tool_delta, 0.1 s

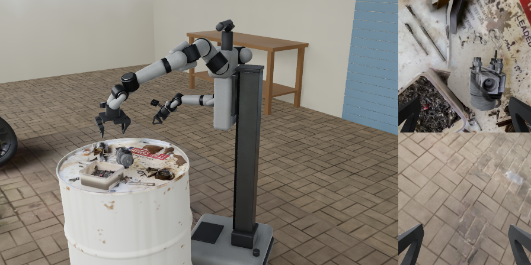R -276 881 2660, -62 68 40, 33 -24 91, 89. L -367 625 1706, -12 97 22, 86 -1 50, 89. Base. Camera 794, 0 34 94, 100 0 0

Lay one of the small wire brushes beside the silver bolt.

R500500500500500500499 L500500500 B510498493
